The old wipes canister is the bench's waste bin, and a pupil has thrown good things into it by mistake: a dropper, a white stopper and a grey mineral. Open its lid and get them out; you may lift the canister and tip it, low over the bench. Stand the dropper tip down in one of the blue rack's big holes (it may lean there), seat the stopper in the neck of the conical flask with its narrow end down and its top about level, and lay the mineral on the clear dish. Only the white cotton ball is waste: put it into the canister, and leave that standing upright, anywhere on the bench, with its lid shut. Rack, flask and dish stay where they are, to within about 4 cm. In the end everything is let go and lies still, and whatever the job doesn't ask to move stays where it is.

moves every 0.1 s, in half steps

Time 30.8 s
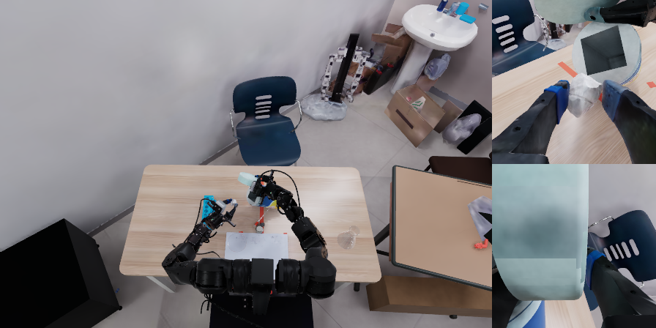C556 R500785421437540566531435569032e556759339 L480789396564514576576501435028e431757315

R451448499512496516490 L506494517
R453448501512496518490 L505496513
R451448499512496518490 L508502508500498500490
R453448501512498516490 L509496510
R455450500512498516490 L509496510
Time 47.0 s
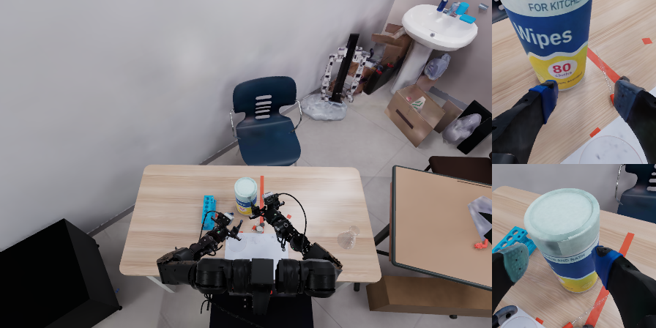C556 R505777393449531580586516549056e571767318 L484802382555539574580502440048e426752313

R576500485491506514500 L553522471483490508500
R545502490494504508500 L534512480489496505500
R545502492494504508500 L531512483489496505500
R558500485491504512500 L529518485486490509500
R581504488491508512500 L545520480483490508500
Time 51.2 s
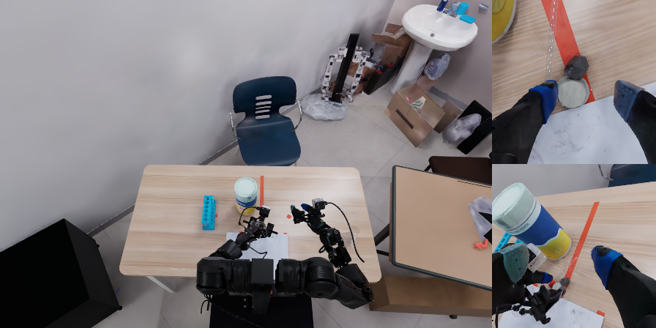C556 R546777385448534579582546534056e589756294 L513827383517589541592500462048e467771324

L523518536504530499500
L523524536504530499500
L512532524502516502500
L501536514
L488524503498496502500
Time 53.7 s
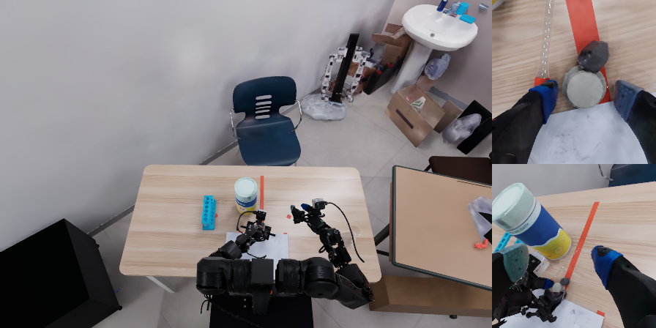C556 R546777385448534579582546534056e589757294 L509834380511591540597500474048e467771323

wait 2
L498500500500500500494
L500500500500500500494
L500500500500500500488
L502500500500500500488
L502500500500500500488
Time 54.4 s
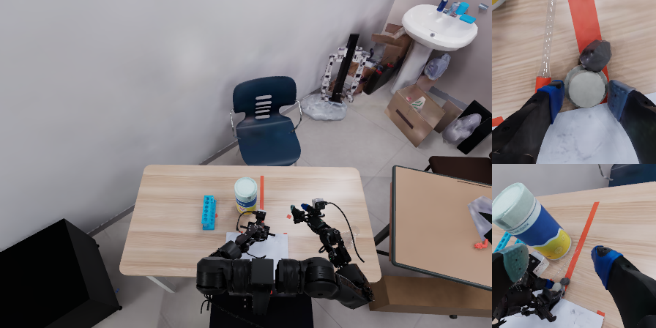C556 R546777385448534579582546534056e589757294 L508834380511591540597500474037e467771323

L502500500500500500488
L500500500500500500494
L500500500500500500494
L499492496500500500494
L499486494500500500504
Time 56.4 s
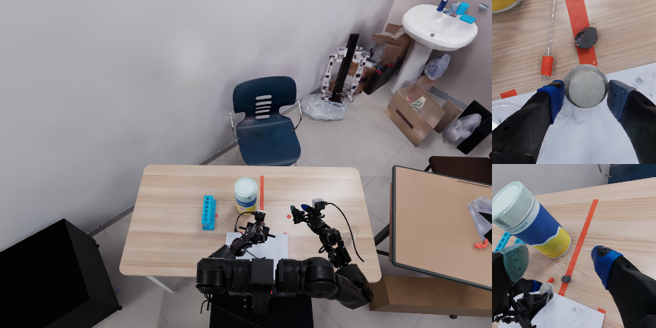C556 R545777385448535578581549532056e588757294 L508823376516588545596497473037e460772317

R478498485484500518500 L503466493525504474500
R478498485484502518500 L505466495527504473500e476506442
R478498485484502518500e473524490 L505466495527506473500e481504443
R476498483484500518500e466530487 L505468493525506474500
R478496485484502518500 L501466496525504476500
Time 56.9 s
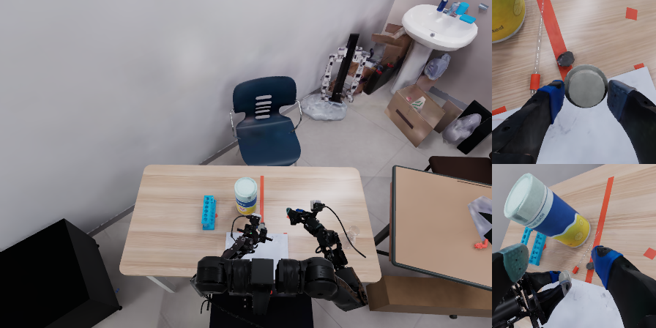C556 R540778381444539573573565522056e584761292 L510814375538568563592481465037e453773305

R478494485484502518500 L503464493527506473500
R478496485484502518500 L503466493527506473500
R478496483484502518500e461528491 L501468494525504476500
R478498483483500516500e450532489 L503466493525506476500
R478496486486502518500 L503466495525506474500
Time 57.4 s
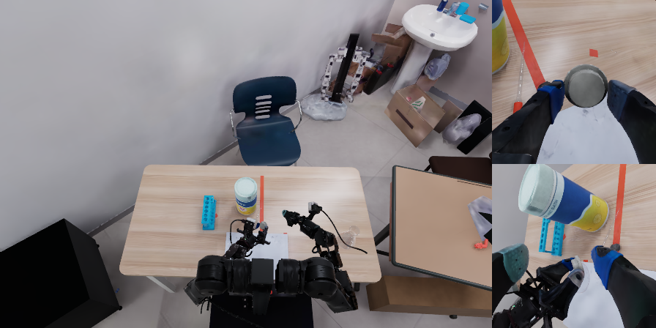C556 R535778377438541567562577510056e577766291 L512803374556539573583469453037e449771298

R482496486485504516500 L501470496525504476500
R480496484484502518500 L501474494523504476500
R478496483484500518500e455520494 L501474494523506476500
R478496485484502518500e447524494 L501472496525506476500
R478494486484504518500 L501472494525506476500
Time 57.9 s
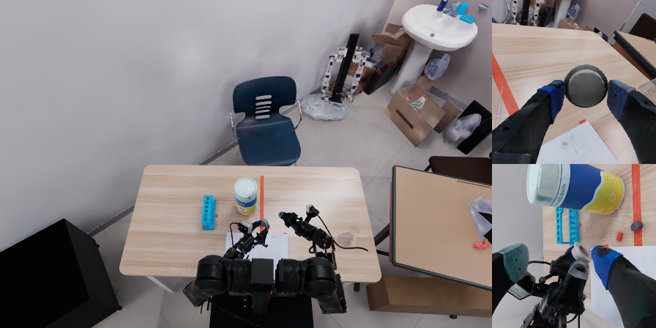C556 R530778373434542562550586495056e569769289 L513794372565506576571462441037e449771297

R480496484485502516500 L503472495525506476500
R480496484484500518500e460512495 L507470496525506476500
R478498483484500518500e450514497 L507468496525506476500
R483496488485504516500 L507470496524506478500
R486496491489502513500 L506476499520504481500
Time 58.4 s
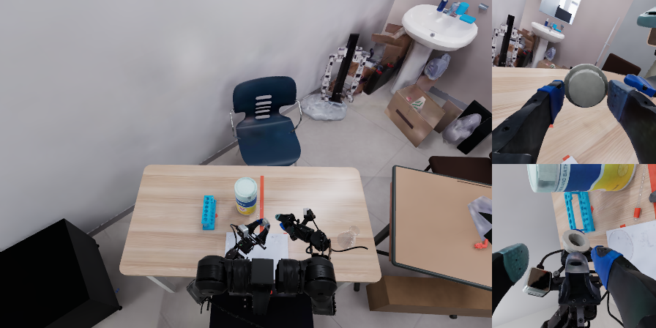C556 R525778369429541557538591482056e561772288 L514786371567475570560462430037e452772299

R488498491490502510500 L506480499517504484500
R492498494495500507500e461508501 L504490499508502492500
R492496494495500507500e457508502 L504492499507502494500
R493494497495502507500 L503486497510502491500
R493496495493502506500 L504484499512504489500
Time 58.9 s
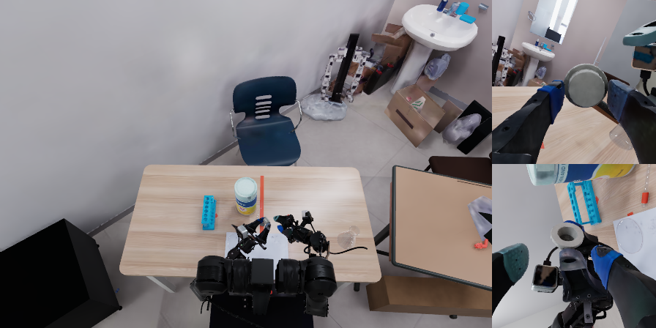C556 R523778367426540555531592475056e555773288 L515782370565462566555463425037e454773302

R493496495493500506500 L504486499512504489500
R491496496495500507500 L504488499512502491500
R493496497e486502501 L504494499507502496500
R496496499
hold
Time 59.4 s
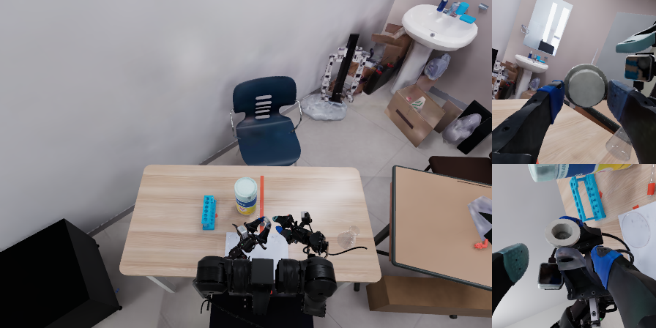C556 R522777366425539554528592472056e553773288 L515780370563455563552464422037e456774304

hold
hold
hold
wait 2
R488504509
R476510514500498500500
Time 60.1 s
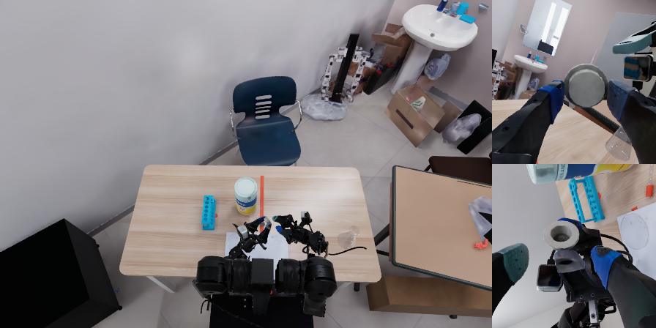C556 R521778367426539554528592472056e552773288 L515780370564455563552465422037e456774305

R471510515
R478508511
R484506510
R486506509
R486506509
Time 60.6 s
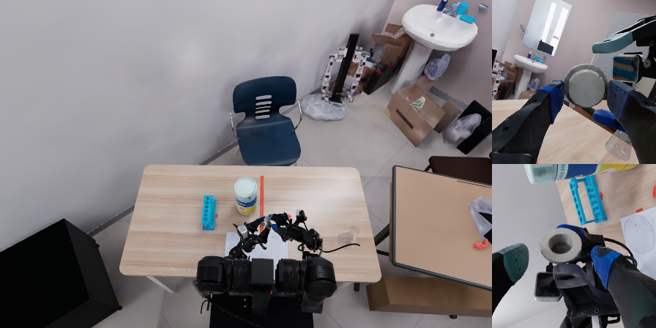C556 R517780370425539553528592472056e550773290 L515780370564455563552465422037e456774305

R486506509
R486506509
R486506509
R489504507
R495502503
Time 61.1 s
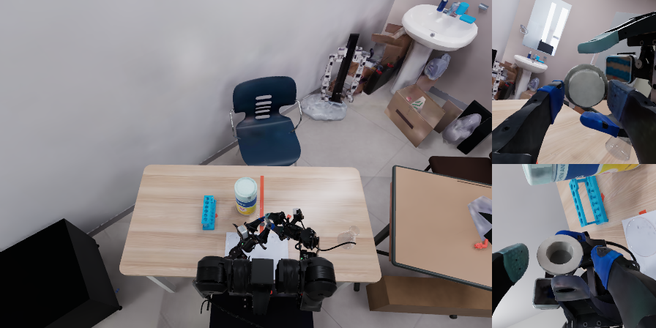C556 R515781371425539553528592472056e549774292 L515780370564455563552465422037e456774305

hold
hold
hold
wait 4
R500500500500498500494
R500500500500498500494
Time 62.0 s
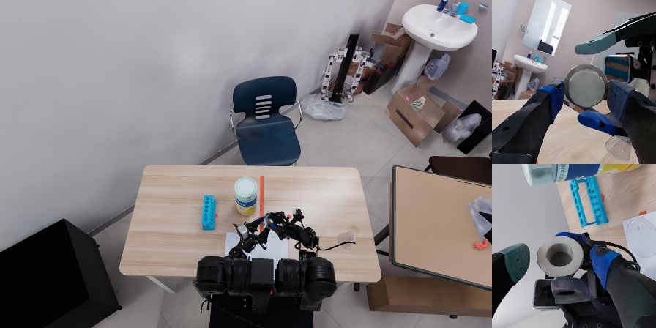C556 R514781372425539553528592473053e549774292 L515780370564455563552465422037e456774305

R500500500498500500488
R500500500498500500488
R500500500500500500488
R500500500500500500488
R500500500500500500488
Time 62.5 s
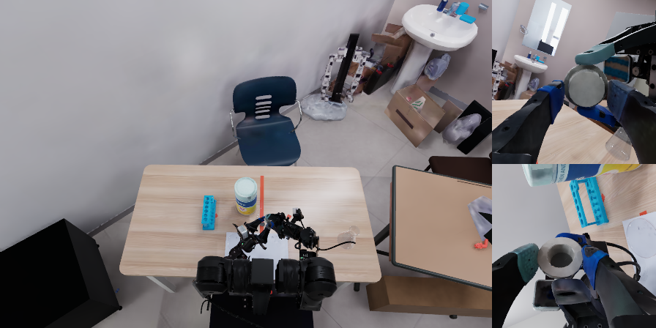C556 R514781372425539553528592472037e549774292 L515780370564455562552465422037e456774305

R500500500500500500488
R500500498500500500494
R500500498500500500494
R500500500500500500494
R500500500500500500504
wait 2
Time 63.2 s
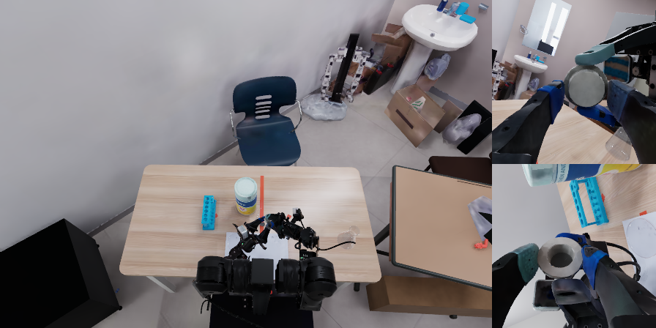C556 R514781372425539553528592472037e549774292 L515780370564455562552465422037e456774305

L500500500500500500514
L500500500500500500512
L500500500500500500507
hold
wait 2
R523502495504502491500 L482516484498500502500
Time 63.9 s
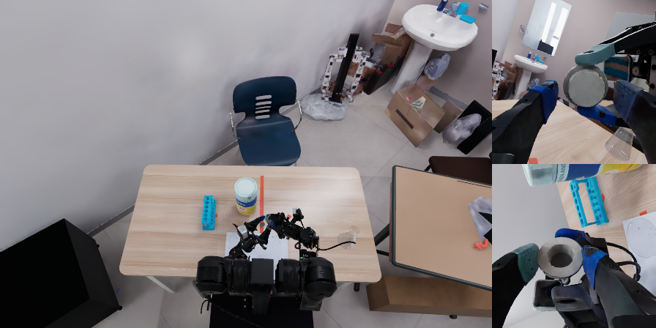C556 R514781372425539553528592473037e550774292 L515780370564454562552465422048e456773304

R547506489508504480500 L461532466
R558508487511506475500 L453544457495500505500
R566510485512508471500 L470550476490502519500
R572510483511508469500 L485550497486504528500
R555506487509506475500 L491534504490502521500
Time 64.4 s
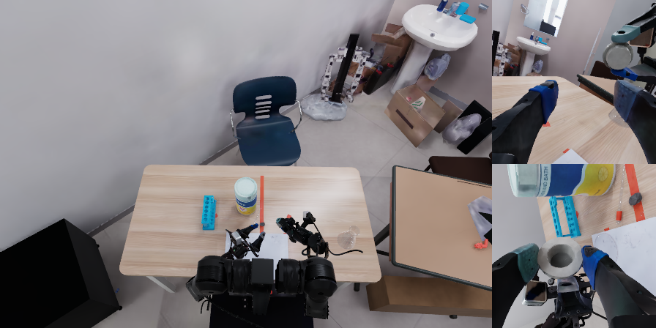C556 R528783368437549560546586479037e556772285 L508791365570467563554467422048e450772302

R557506487509508475500 L494526510492502520500
R568508484512508471500 L498534517490502529500
R557508487509508475500 L493524516493500522500
R555506487509506477500 L496520517494500520500
R566506485512506471500 L496528519492502527500e483492516
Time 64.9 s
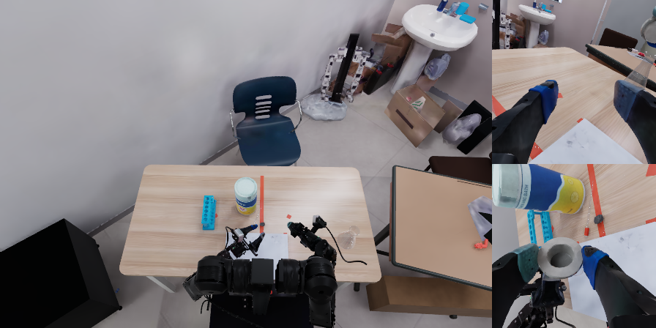C556 R541784365451554568563576484037e559768278 L508799368577489563558472424048e447771303

R558508487509508475500 L496520517494500520500e483492516
R554506486509508477500 L499520515495502522500
R568508484512508471500 L502532516490504527500
R556508485507506476500e516478472 L498520517492502520500
R556506485507506476500e515478474 L498520517492502520500
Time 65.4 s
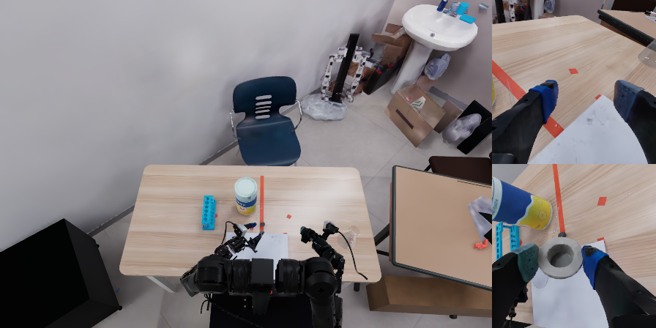C556 R555786362467556576576563487037e561764271 L508806372579510561562479424048e445769306

R566506483510508471500 L498530519492502527500
R556508485507508478500 L498520517495502522500
R556510485507506478500 L499520515493502522500
R568510482510508471500 L500530516490502527500
R556510483507508478500 L500520516494502520500
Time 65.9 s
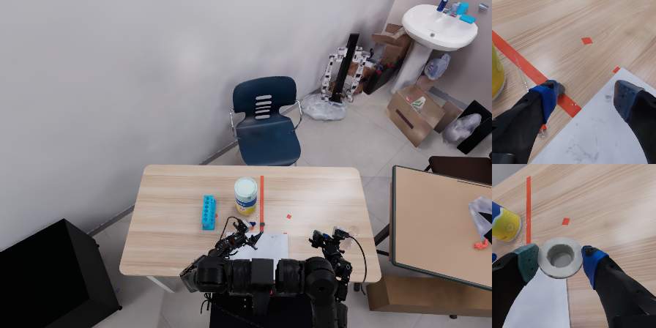C556 R569787359483554582588546488037e562760266 L507813375575532558564487424048e445769309

R556510483507508478500 L500520516494502520500
R568510482510510473500 L500534516490502527500
R556510483506508480500 L504522516492502520500
R555512481506508480500 L502524516492502520500
R567510480510508471500 L500534518490502527500
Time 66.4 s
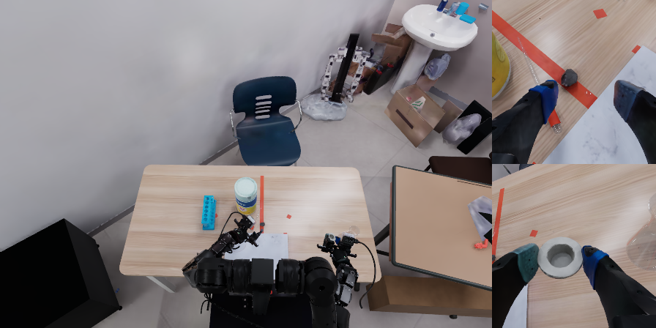C556 R583788356498548588595528487037e561758264 L507821379568551552564494423048e447769314

R555510481507508478500 L499524515492502520500
R551510482506508480500 L502520516494502520500
R556508483507508478500 L499528515491502523500
R555510481508508480500 L502524516492502520500
R534506488506506488500e509494496 L498514511496500511500
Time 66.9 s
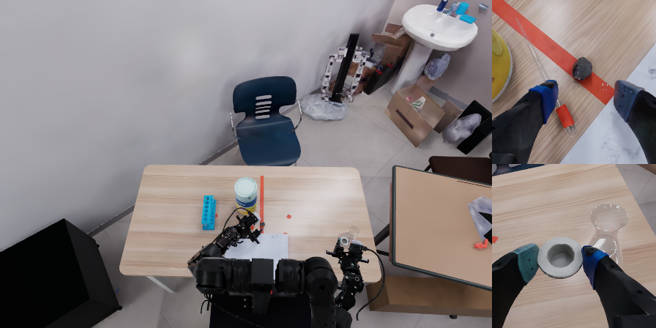C556 R595790353511540591598511483037e560758263 L507826382559566547562500422048e450769319

R528506489504506491500e511492495 L501506504
R529504491504504489500 L500502500
R526506490502502489500
R523504493502502491500
R519502496502502491500
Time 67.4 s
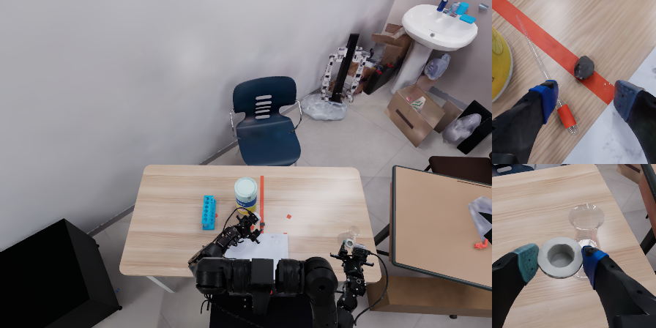C556 R600792351517537591598505480037e561757263 L507827383558567547563500422048e451769320

R519502496502502491500
R519500496502502491500
R520498497503502493500e514494499
R518498498503502493500e514494499
R510498498
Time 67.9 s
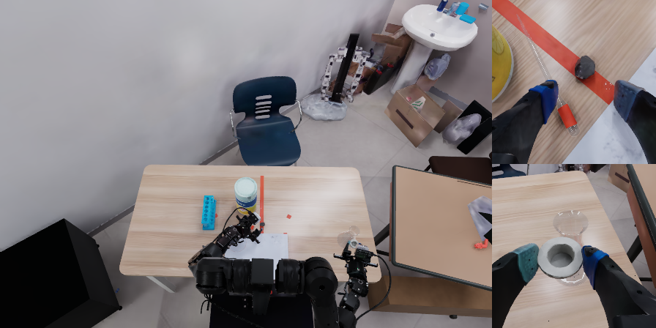C556 R604791351520533592598499479037e563757264 L507827383558567547563500422048e451769320

R503504497
hold
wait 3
R510500526 L510508506500502500494
R516500554 L517518512500502500494
R517496566 L520518514500502502488
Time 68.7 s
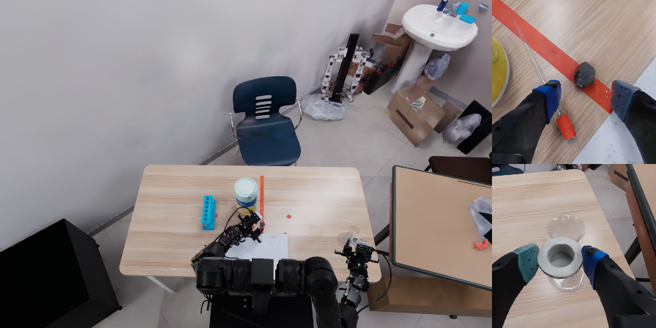C556 R607792356521534592598498479037e566759267 L510829384558567547563500422041e454769322

R513498548500502500500 L510514510500500502490
R512506536 L510514510500500500494
R509510531 L510516510
R509510529 L510512508
R507508523 L506510507
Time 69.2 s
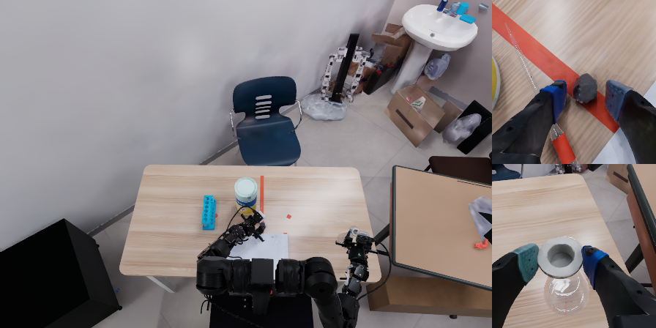C556 R609793365522534591597498478037e570762274 L512832386558567547563500422033e459769325

R506506519 L505510505
R505504513 L505506503
R502508508
R501512504
R500514502
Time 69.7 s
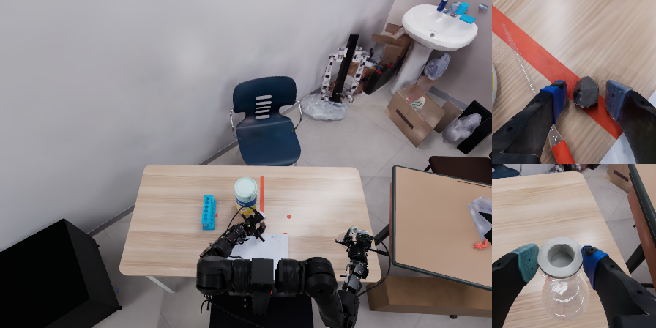C556 R610796367522535591597498477037e571763277 L513833387557567547563500422033e461769326

R500512502
R500506502
hold
hold
hold
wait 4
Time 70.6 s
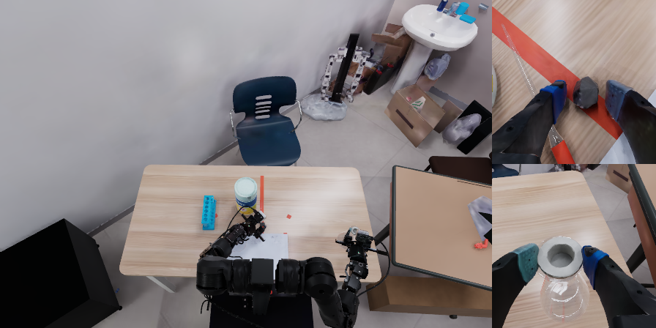C556 R610797367522535591597498477037e571764277 L513833387558567547563500422033e461769326

R498500500500500500520 L500500500500500500494
R498500500500500500520 L500500500500500500494
R500500500500500500513 L500500500500500500488
L500500500500500500488
L500500500500500500488
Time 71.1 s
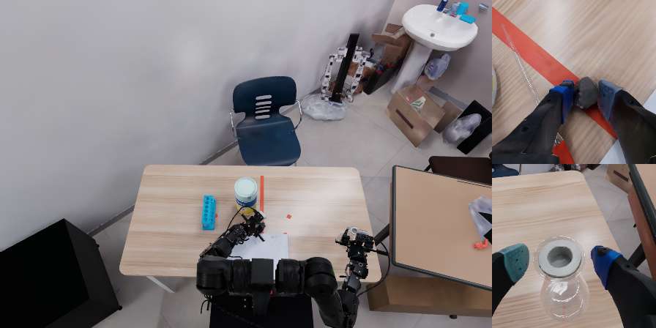C556 R610797367522535591597498477055e571764277 L513833387558567547563500422021e461769326

L500500500500500500489
L500500500500500500494
L500500500500500500494
R500474500 L500500500500500500494
R500454500 L500500500500500500504
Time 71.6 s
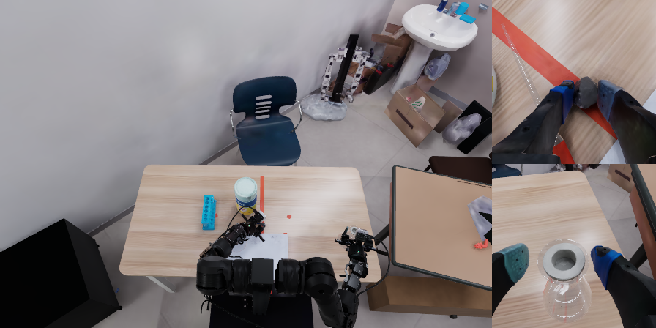C556 R609795367521535591598499478055e571764277 L513833387558567547563500422021e461769326

R502448500
R502474498 L500486500
R502490498 L500476500
R503500495 L500472502
R503500495 L496480499
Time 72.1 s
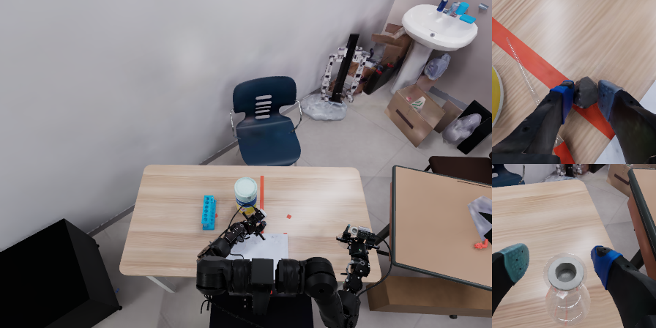C556 R609790368521534592598498478055e571763276 L514829387558567546561501421021e459769325

R503500497 L496484499
L496484499
L496486499
L496486499
L496488499
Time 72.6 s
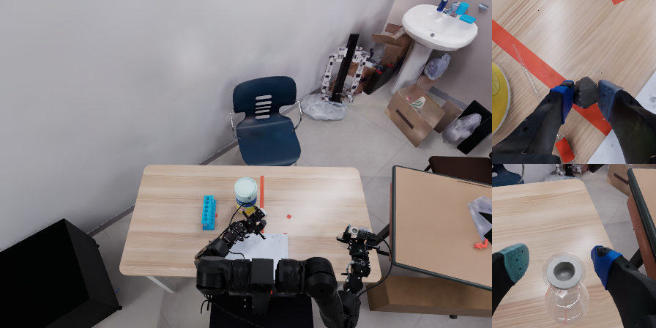C556 R610790367521534591598498478055e571763275 L514825387559567546561501421021e456769324

L494494499
L494500499
L494502499
L496502499
L496502499
L496502499
hold
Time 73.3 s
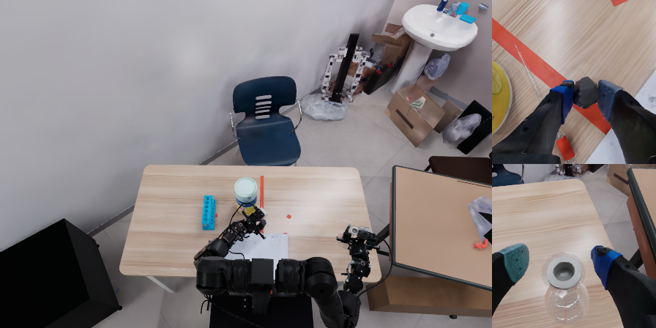C556 R610790367521534591598498478055e571762275 L514825387558567546562501421021e455769324

hold
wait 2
R490496500502492500500 L476500483
R480494501506482499500 L451502466
R476492501508476498500 L436506455
R487498499502486500500 L465502471
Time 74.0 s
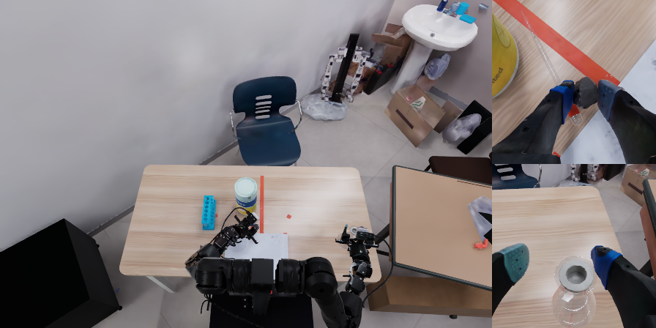C556 R606788367511531594599498489055e573761274 L504826381557568546563501422021e447768318

R485498499502486500500 L469498472
R478496501504480501500 L459496464
R476496501506476501500e532476495 L438504455
R485500499502486502500e530474495 L462504470
R477504499500484500500 L469500472
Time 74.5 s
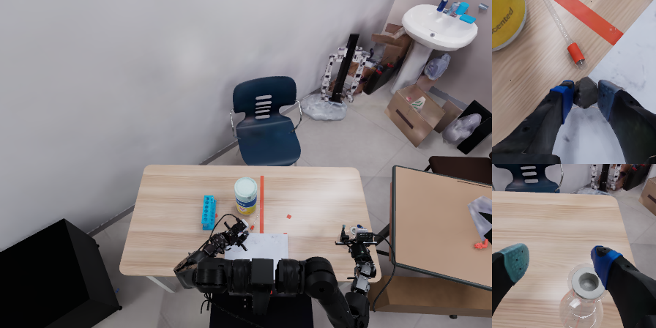C556 R602786368497527596600498504055e578757274 L493826373557567547563501422021e439765311

R467500501504480501500 L459498466
R464496502504476501500 L440506454
R479500499502486502500e531472499 L462504470
R467498499504480501500e537464502 L488524484
R445500500504468501500 L496544491
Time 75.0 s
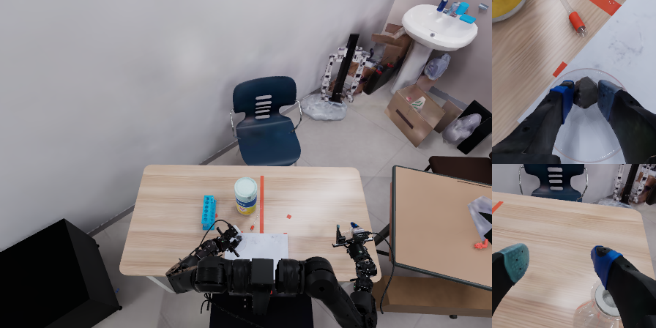C556 R594784368479522595598498522055e584752274 L485828367558566547563501422021e434762307

R429496502505462503500 L492540492
R427494502507464505500e531478518 L497514497
R425490505509466504500e534476523
R423494503505466503500 L504500501
R443496503503476503500
